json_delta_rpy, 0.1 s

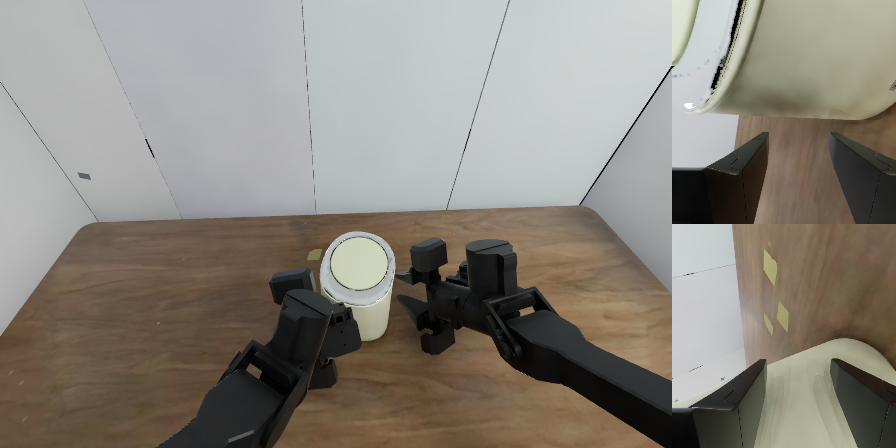R 397 -96 79, 68 53 -51, -54 -11 -84, 39. L 363 64 83, 84 -18 -51, -54 -17 -82, 38. Camera 58 43 574, 72 -5 -69, -7 -100 -1

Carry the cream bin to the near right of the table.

{"right": {"position": {"x": -1.2, "y": 5.0, "z": 0.1}, "rotation": {"roll": -0.2, "pitch": -0.1, "yaw": -0.1}}, "left": {"position": {"x": 0.7, "y": -5.1, "z": 0.6}, "rotation": {"roll": -0.1, "pitch": 0.0, "yaw": -0.1}, "grip": 0.45}}
